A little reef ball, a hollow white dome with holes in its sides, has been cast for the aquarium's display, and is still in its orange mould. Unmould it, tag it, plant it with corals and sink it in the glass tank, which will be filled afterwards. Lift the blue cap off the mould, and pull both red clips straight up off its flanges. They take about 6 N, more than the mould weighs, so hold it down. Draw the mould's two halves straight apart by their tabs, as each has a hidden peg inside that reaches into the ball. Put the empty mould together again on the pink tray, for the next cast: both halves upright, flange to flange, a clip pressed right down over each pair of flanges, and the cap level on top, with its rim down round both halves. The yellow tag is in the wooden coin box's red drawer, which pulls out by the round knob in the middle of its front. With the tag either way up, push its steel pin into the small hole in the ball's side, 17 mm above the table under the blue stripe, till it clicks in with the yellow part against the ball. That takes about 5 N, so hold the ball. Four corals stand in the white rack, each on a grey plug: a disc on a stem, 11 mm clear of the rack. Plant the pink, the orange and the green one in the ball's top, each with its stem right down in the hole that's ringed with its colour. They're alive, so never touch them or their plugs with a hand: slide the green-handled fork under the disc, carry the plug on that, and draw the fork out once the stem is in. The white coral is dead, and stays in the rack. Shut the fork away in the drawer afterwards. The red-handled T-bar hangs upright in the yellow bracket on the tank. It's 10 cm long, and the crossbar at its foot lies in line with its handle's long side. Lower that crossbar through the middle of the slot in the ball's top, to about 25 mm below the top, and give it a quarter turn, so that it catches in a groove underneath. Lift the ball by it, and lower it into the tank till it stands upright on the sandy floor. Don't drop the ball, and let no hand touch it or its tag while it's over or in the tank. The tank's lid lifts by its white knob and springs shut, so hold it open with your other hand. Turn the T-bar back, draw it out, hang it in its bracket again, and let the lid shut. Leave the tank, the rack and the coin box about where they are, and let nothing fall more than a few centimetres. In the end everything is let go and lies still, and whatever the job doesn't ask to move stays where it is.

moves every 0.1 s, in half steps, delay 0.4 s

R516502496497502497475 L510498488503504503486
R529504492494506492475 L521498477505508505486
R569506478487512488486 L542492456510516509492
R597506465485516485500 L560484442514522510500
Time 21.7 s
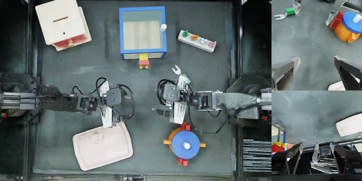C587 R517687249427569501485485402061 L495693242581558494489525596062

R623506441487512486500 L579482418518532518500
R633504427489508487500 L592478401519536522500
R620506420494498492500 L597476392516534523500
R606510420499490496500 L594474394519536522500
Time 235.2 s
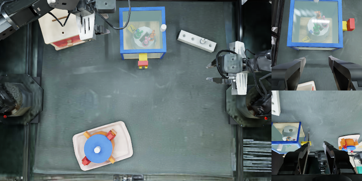C587 R558671271438579497502498400029 L475669308553585502495501600042

done
